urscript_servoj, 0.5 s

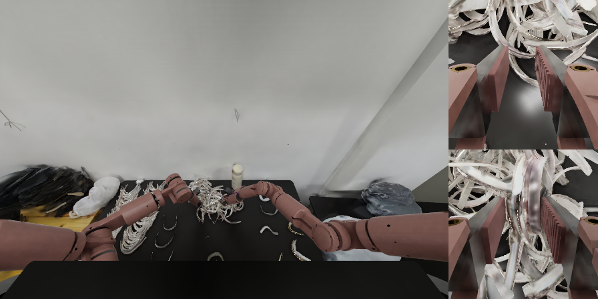R joints -63 111 102 -40 16 39 -57, 524 2 94, 33 47 -82, 82 -58 0, 29. L joints -109 -109 124 -68 3 72 -17, 492 143 95, 23 -15 -96, -58 -82 -1, 22. Torso joints 270. Base. Camera 56 0 884, 75 0 -66, 0 -100 0
servoj([-1.0979, 1.9304, 1.7778, -0.7052, 0.2786, 0.6828, -0.9907]) # right
rq_move(164) # right
servoj([-1.9095, -1.9065, 2.1603, -1.1828, 0.0598, 1.2617, -0.2980]) # left
rq_move(187) # left
set_torso([0.270])
set_base([0.000, 0.000, 0.0000])

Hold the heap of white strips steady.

servoj([-1.0637, 1.9308, 1.7903, -0.6385, 0.2688, 0.6437, -0.9906]) # right
rq_move(162) # right
rq_move(185) # left
set_base([0.000, 0.000, 0.0001])
